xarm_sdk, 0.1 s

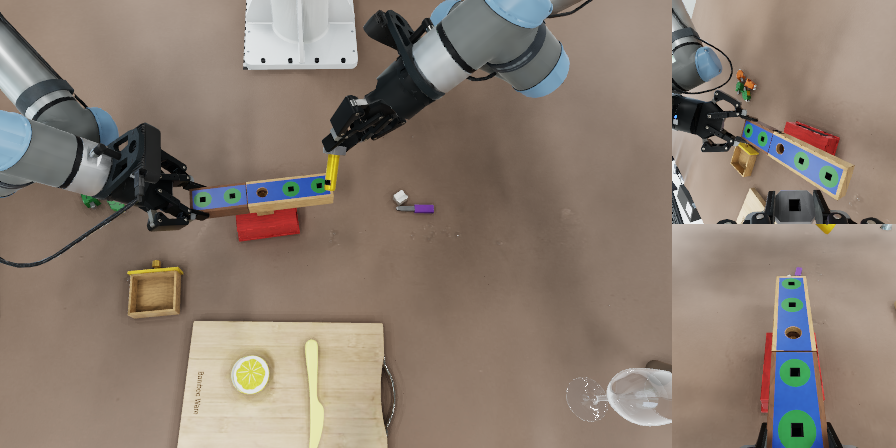R 499 -180 99, -7 64 -76, 99 11 0, 49. L 465 53 222, 15 -66 -74, -34 66 -66, 36. Camera 848 10 803, -39 5 -92, 5 100 4
right.set_servo_cartesian([499.2, -180.1, 98.7, -179.7, -40.2, 96.0])
right.set_gripper_position(477)
left.set_servo_cartesian([465.1, 52.7, 222.4, -137.9, -7.4, -159.2])
left.set_gripper_position(349)

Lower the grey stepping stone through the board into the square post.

right.set_servo_cartesian([499.1, -180.1, 98.7, -179.8, -40.2, 96.0])
right.set_gripper_position(80)
left.set_servo_cartesian([471.0, 23.9, 213.0, -139.8, -19.8, -147.2])
left.set_gripper_position(0)
